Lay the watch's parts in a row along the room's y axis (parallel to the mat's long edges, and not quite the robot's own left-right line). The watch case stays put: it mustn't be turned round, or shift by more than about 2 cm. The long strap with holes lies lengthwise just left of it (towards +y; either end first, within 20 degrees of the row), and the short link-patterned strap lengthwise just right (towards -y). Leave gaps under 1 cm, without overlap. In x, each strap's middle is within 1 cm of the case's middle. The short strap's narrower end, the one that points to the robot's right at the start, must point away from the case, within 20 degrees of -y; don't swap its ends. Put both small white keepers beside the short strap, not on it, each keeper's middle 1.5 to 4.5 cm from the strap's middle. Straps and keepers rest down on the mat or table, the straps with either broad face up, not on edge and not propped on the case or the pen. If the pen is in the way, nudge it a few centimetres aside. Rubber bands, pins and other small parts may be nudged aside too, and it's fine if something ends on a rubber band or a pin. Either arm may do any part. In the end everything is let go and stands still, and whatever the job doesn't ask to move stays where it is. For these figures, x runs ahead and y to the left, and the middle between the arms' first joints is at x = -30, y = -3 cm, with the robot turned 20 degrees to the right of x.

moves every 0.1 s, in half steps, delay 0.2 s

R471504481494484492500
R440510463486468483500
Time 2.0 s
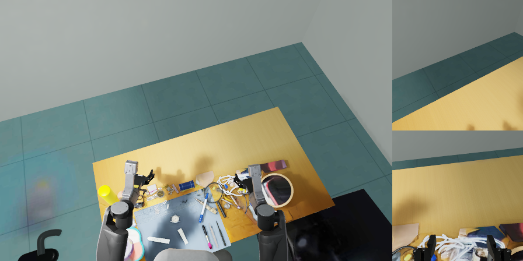C562 R558791356488560579599501515071e577781231 L448786358512557581599502485071e426780232

R422510454482460478500
R420508452483456476500
R423510449480456473500e675388603
R425514446478452467500e652370630
R420516439478448464500e617362651
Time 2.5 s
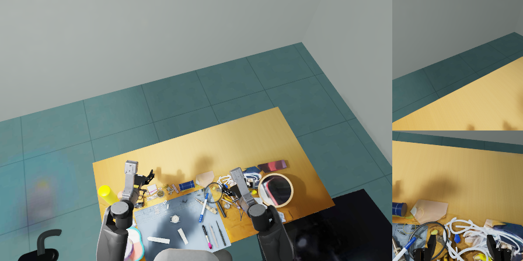C562 R540793346474572565590493544071e594771242 L448786358512557581599502485071e426780232

R426516442479448462500e572364658
R436510455482452465500e527376652
R429502460486454470500
R427500463486452470500
R420500465486452473500e439386637
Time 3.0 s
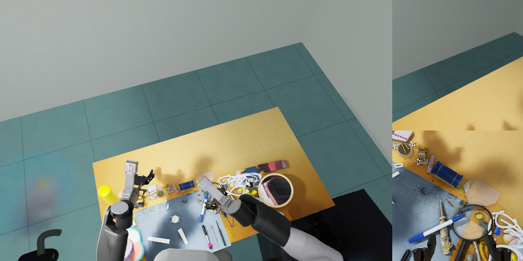C562 R519798330473589536561487578071e608745273 L448786358512557581599502485071e426780232

R422498469486456476500
R420500465486456476500
R421504461486456476500
R422506459486454476500
R431506467487460479500e370416551
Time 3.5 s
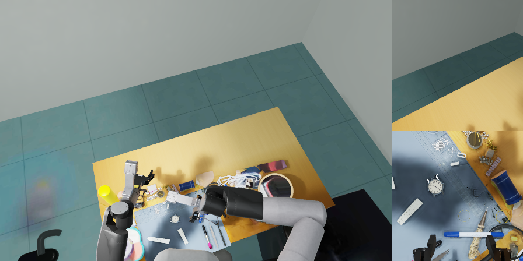C562 R497801316484598508519495598071e586720301 L448786358512557581599502485071e426780232

R440506472490468481500e380432533
R466502490498482490500
R489500501501494496500
R502502504
hold
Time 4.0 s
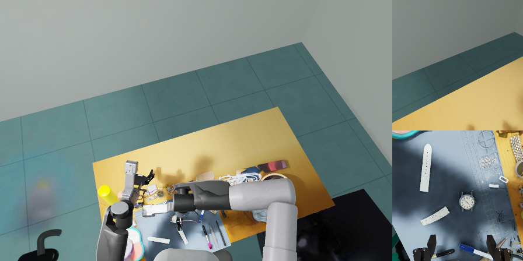C562 R488802311493600500500500600071e567709310 L448786358512557581599502485071e426780232

hold
hold
R505516488500522500491
R506532477500542500491
R509548461497558500482
R510556459499568502487e486494501
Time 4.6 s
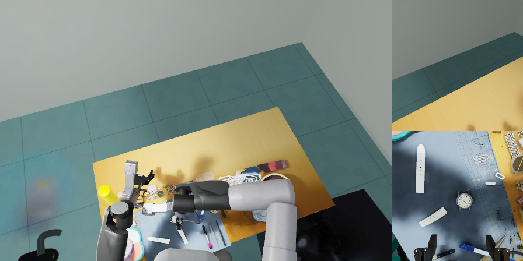C562 R488804310493600501514500599063e567711310 L448786358512557581599502485071e426780232

R519560461500572497480e486504501
R521554465501566496487
R513554462498564499481
R513554456498564499487e509582489
R511544462498550499486e511582486
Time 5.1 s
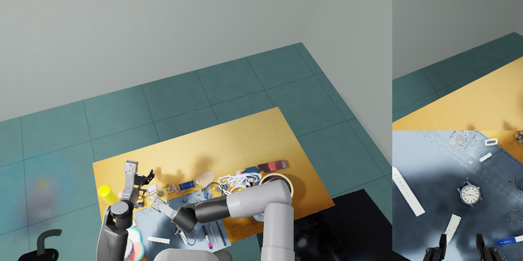C562 R491817302494600505570500572037e566717309 L448786358512557581599502485071e426780232

R503536461493538502492
R500518482496520502495
R501506493500506500500
hold
hold
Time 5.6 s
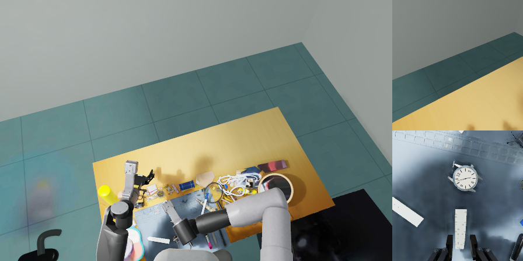C562 R492824296497600506587500550023e567729308 L448786358512557581599502485071e426780232

hold
hold
R498512499
R497526497
R498530496
R500524497e505532491
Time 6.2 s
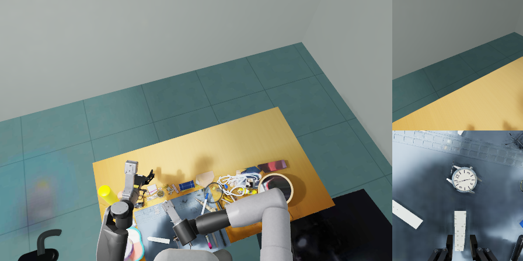C562 R492826296496600507587500550023e567730307 L448786358512557581599502485071e426780232

R500516500e509530489
R501510496
R502504501497502500485
R500502503500502500485
R500502503500502500491
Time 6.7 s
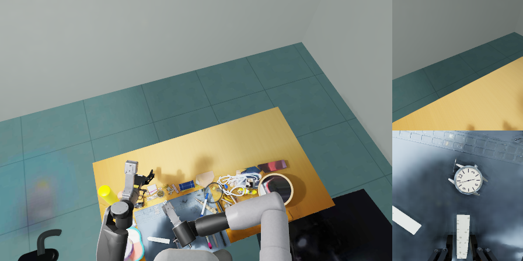C562 R492830296497600506587500550016e567735306 L448786358512557581599502485071e426780232

R502502501500500500494
R502500501500500500494
R500500500500500500494
R500484500
R500468500
R501462514502484501490
